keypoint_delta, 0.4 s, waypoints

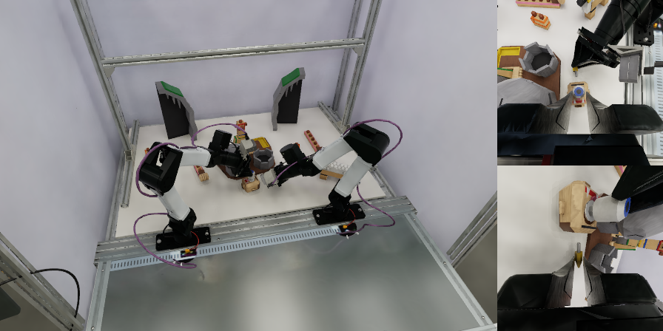R 85 960 946, -74 62 27, -37 -71 60, 15. L 1 891 910, 82 50 28, 32 0 -95, 26. Camera 999, 0 69 73, 100 0 0

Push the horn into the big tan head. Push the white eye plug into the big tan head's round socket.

R501499500491485509502506491 L500502508497493515515493466
